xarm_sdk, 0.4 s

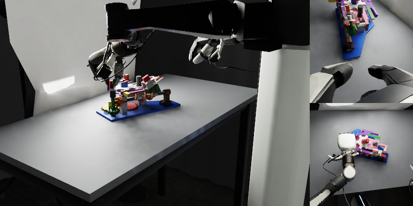R 393 -230 187, 36 65 -67, 89 -46 4, 24, tips -12 -97 79, -12 -47 84, -23 -74 14, -41 -74 7, -58 -73 -5. L 498 156 134, 7 -34 -94, 98 21 0, 14, tips 13 -91 76, 14 -51 76, 18 -72 14, 35 -73 4, 53 -71 -3. Camera -527 1046 492, 64 -71 -31, -74 -67 0
right.set_servo_cartesian([392.6, -230.3, 187.1, 176.4, -48.0, 65.5])
right.set_gripper_position(209)
right.move_thumb(-12.2, -97.0, 79.5)
right.move_index(-12.3, -46.9, 84.4)
right.move_middle(-23.1, -74.3, 14.4)
right.move_ring(-40.8, -74.2, 7.4)
right.move_little(-58.0, -72.7, -4.9)
left.set_servo_cartesian([497.5, 155.8, 134.0, -180.0, 20.2, 102.2])
left.set_gripper_position(123)
left.move_thumb(13.2, -90.7, 76.2)
left.move_index(13.6, -50.9, 75.7)
left.move_middle(18.2, -72.4, 14.1)
left.move_ring(35.3, -72.8, 4.3)
left.move_little(52.6, -71.4, -3.1)

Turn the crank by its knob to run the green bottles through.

right.set_servo_cartesian([392.5, -230.5, 187.0, 176.4, -48.0, 65.6])
right.set_gripper_position(265)
right.move_thumb(-12.3, -96.3, 79.3)
right.move_index(-12.4, -47.6, 84.2)
left.set_servo_cartesian([458.3, 146.0, 133.4, -179.8, 20.2, 101.6])
left.set_gripper_position(0)
left.move_thumb(13.2, -90.8, 76.2)
left.move_middle(18.3, -72.4, 14.1)
left.move_ring(35.2, -72.8, 4.2)
